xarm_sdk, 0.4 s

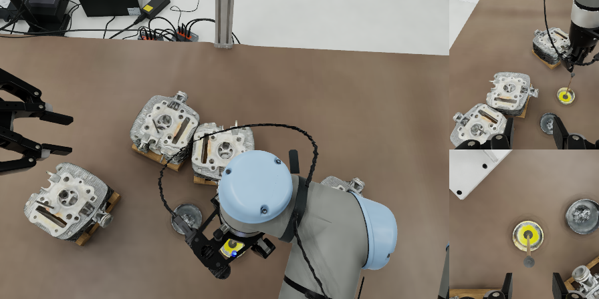R 292 -72 244, -1 0 -100, 70 71 -1, 43. L 382 196 473, 18 -65 -74, -98 -16 -10, 44. Camera 210 -29 846, 40 -1 -92, 4 -100 3
right.set_servo_cartesian([292.4, -71.5, 243.8, -179.6, -0.1, 135.5])
right.set_gripper_position(422)
left.set_servo_cartesian([381.9, 195.9, 473.1, -172.4, -41.6, -86.0])
left.set_gripper_position(430)

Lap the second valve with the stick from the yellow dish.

right.set_servo_cartesian([290.1, -70.7, 202.9, -179.6, 0.0, 135.4])
left.set_servo_cartesian([381.9, 195.8, 473.3, -172.4, -41.6, -86.0])
left.set_gripper_position(427)
